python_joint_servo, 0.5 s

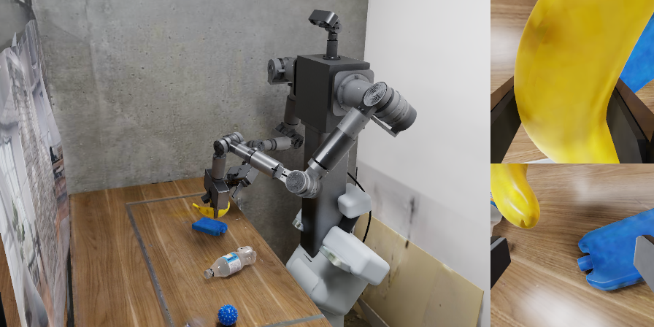R joints 90 -76 -111 -103 36 40 -1, 390 -107 139, 67 55 -49, 42 -83 -36, 65. L joints -127 -98 150 -77 -34 87 -66, 496 31 143, 2 -27 -96, 4 -96 27, 36. Camera 996 1732 989, -33 -88 -34, -94 35 0
right.servo_j([1.579, -1.322, -1.938, -1.793, 0.629, 0.699, -0.025])
right.gripper.move(0.065)
left.servo_j([-2.212, -1.709, 2.616, -1.345, -0.600, 1.526, -1.148])
left.gripper.move(0.036)

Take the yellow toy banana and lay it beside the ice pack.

right.servo_j([1.641, -1.335, -2.000, -1.835, 0.560, 0.756, -0.485])
left.gripper.move(0.022)
